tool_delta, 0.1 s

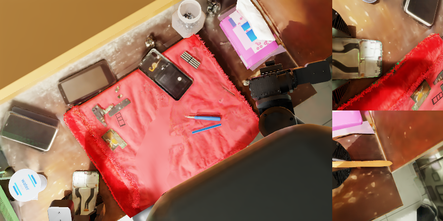R 313 901 252, 33 88 35, 26 27 -93, 10. L -223 911 -89, -1 83 56, 100 0 1, 71. Camera 919, 0 99 17, 100 0 0

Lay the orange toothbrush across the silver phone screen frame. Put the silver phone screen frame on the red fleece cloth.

R500500500500500500490 L499500499500500500487
